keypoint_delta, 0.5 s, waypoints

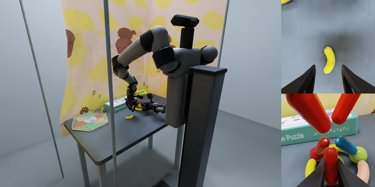R 17 553 1214, -71 18 68, 70 16 69, 17. L -73 534 1083, 5 100 2, 57 -1 -82, 39. Camera 607, 0 34 94, 100 0 0

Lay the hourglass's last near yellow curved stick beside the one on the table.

R501500500511503511487498488 L487375527581474542551493525
